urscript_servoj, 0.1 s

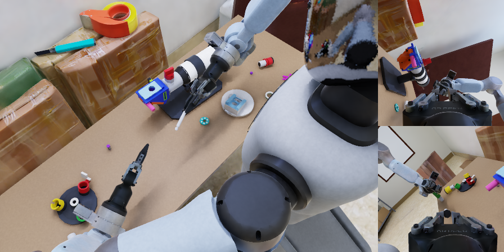R joints -133 -55 48 98 121 19 -56, 353 -11 644, -12 95 -27, 74 -10 -67, 17. L joints 156 25 -57 -93 -133 -8 79, 341 165 648, 34 -93 14, -34 2 94, 19. Camera -15 357 1415, 36 -37 -86, -72 -70 0
servoj([-2.3212, -0.9657, 0.8381, 1.7101, 2.1046, 0.3319, -0.9833]) # right
rq_move(214) # right
servoj([2.7214, 0.4397, -0.9996, -1.6307, -2.3275, -0.1401, 1.3813]) # left
rq_move(209) # left

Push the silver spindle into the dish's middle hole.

servoj([-2.2789, -0.9692, 0.8088, 1.7208, 2.0685, 0.3258, -0.9707]) # right
rq_move(255) # right
